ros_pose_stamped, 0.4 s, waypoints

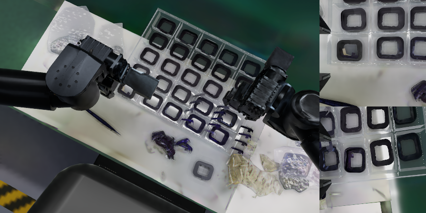R 398 -121 73, 0 0 -100, -15 -99 0, 60. L 314 216 69, 1 1 -100, -100 3 -1, 62. Camera 170 7 859, 17 9 -98, 45 -90 0
right_pose: {position: {x: 0.3982, y: -0.1209, z: 0.0730}, orientation: {x: -0.997, y: 0.075, z: 0.000, w: 0.001}}
right_gripper: {position: 0.0599}
left_pose: {position: {x: 0.3140, y: 0.2161, z: 0.0693}, orientation: {x: -0.697, y: 0.717, z: 0.000, w: 0.006}}
left_gripper: {position: 0.0617}

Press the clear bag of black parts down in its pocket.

right_pose: {position: {x: 0.3984, y: -0.1211, z: 0.0731}, orientation: {x: -0.997, y: 0.075, z: 0.000, w: 0.001}}
right_gripper: {position: 0.0597}
left_pose: {position: {x: 0.2934, y: 0.1928, z: 0.0310}, orientation: {x: -0.695, y: 0.719, z: 0.002, w: 0.001}}
left_gripper: {position: 0.0624}
